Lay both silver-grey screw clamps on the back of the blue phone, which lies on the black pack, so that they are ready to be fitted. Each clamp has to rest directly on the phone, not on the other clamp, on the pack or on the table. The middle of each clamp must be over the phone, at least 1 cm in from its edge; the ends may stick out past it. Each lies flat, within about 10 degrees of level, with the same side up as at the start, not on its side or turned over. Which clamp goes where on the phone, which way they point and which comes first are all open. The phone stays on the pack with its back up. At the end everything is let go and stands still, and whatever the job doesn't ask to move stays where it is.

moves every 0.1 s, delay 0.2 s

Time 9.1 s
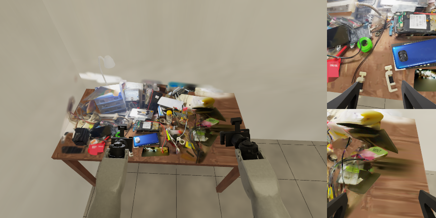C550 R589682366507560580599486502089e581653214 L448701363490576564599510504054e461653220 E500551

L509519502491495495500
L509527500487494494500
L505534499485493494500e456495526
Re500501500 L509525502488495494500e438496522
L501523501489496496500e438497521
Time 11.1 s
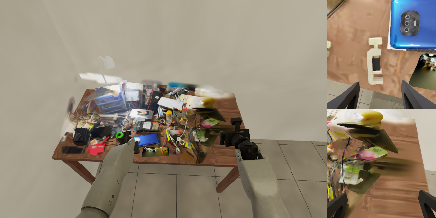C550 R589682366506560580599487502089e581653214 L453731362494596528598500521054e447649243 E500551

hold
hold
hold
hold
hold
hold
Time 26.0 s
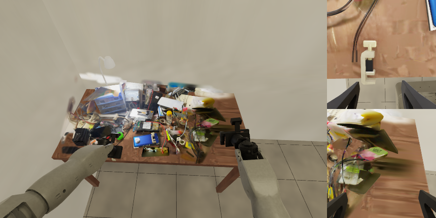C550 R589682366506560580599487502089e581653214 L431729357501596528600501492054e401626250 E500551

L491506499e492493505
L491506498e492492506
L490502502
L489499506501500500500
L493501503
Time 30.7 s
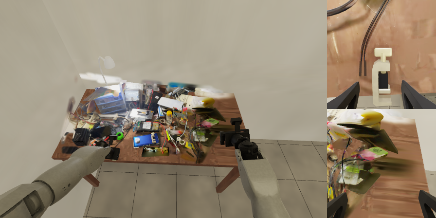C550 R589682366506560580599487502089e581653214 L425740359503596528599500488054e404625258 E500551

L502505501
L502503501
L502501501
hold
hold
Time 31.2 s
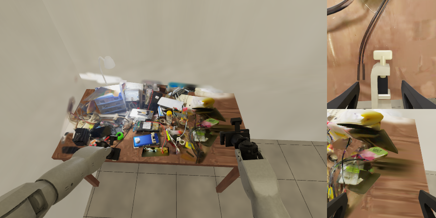C550 R589682366506560580599487502089e581653214 L426742360503596528599500488054e405625259 E500551

L501502500
L501502500
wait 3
R501502500
L500501500500500500460
L500501500500500500460
L500501500500500500460
L499501500500500500478
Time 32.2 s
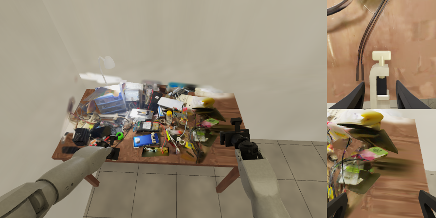C550 R589682366506560580599487502089e581653214 L426742360503596528599500488023e405625259 E500551

L499501500500500500478
L500501500500500500478
L502493502
L505485503
L516478509500499500490
L523476514500496500490
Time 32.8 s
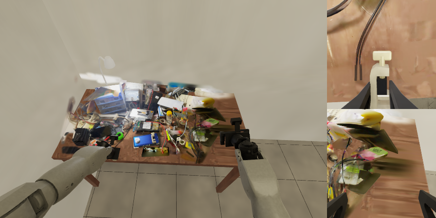C550 R589682366506560580599487502089e581653214 L428739360503596528599500488023e406625259 E500551

L531482516500494499490
L539489517501494499490
L541494516500494499490
L541497516499494498490
L539499518500493498490e528508518
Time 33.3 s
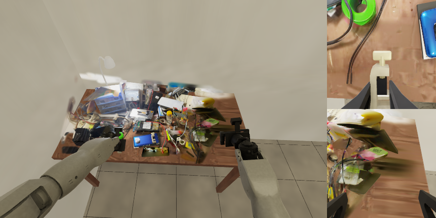C550 R589682366506560580599487502089e581653214 L439730368498596529600502498023e410627262 E500551

L536499520500492499490
L536500521500492499490
L536504520501493499490
L537506518501494499490
L525505510500496500490
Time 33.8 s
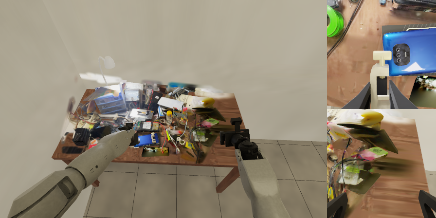C550 R589682366506560580599487502089e581653214 L456730377495596529599501512023e425630269 E500551

L519506509500497499490
L514509509500497499490
L511510509500497500490
L513507508
L514505507500499500490
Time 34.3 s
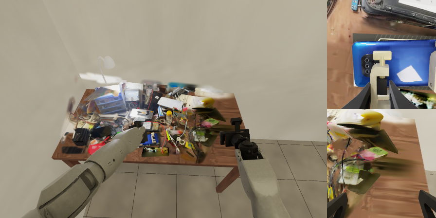C550 R589682366506560580599487502089e581653214 L464733382493596528598501518023e437631274 E500551

L510503504
L505505503
L503508501
L500509501
L503508502
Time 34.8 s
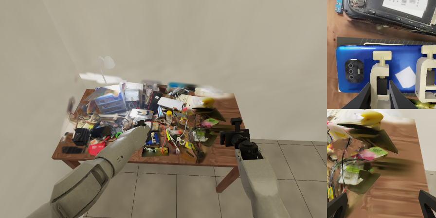C550 R589682366506560580599487502089e581653214 L469735384494596528598501519023e444630277 E500551

L504508503
L505505502
L504502501
L501502499
L501503499
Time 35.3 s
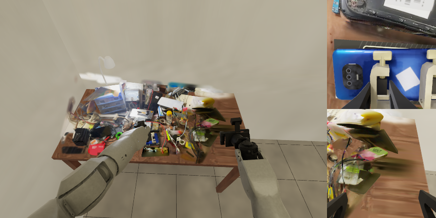C550 R589682366506560580599487502089e581653214 L470737384494596529598501519023e447630279 E500551

L500503499
L501502499
L499502499
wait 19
L500502500500500500530
L501501501500500500530
L500502500500500500526
L501502500500500500507
L500502499
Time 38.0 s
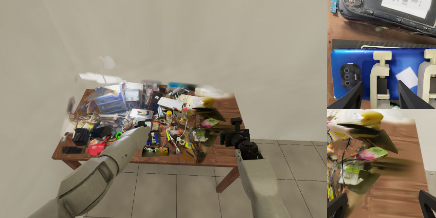C550 R589682366506560580599487502089e581653214 L470737384494596529598501519051e447630279 E500551

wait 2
L501493498
L501485495
L502475490
L498470484
L499465479
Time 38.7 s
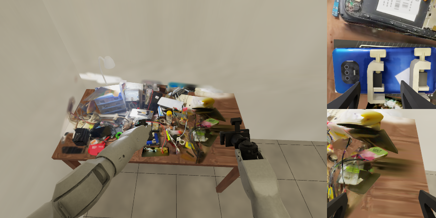C550 R589682366506560580599487502089e581653214 L471730384493595530598501519051e441631276 E500551

L500461476
L501467477
L500474479
L498488487
L500499493
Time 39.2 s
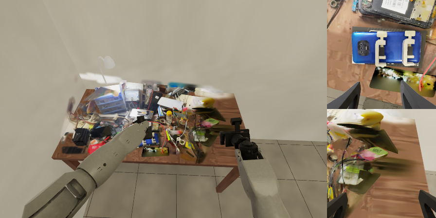C550 R589682366506560580599487502089e581653214 L472712375493595529598501520051e428633266 E500551

L498504498
L499503499
L500502499
hold
hold
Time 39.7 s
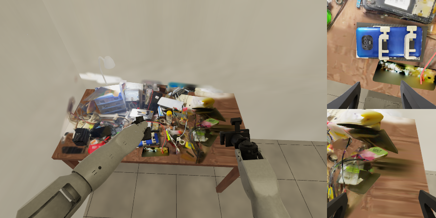C550 R589682366506560580599487502089e581653214 L471711373493595529598501519051e425633264 E500551

hold
hold
hold
hold
hold
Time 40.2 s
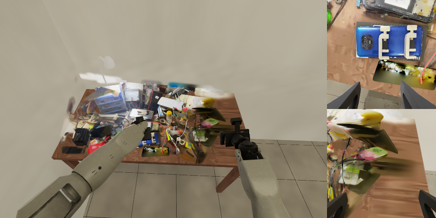C550 R589682366506560580599487502089e581653214 L471711373493596529598501519051e425633264 E500551

hold
hold
hold
hold
hold
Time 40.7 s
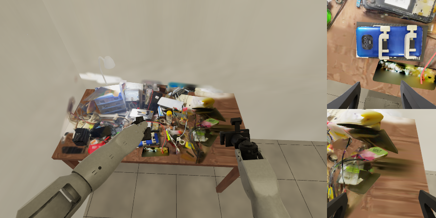C550 R589682366506560580599487502089e581653214 L471711373493596529598501519051e425633264 E500551

done
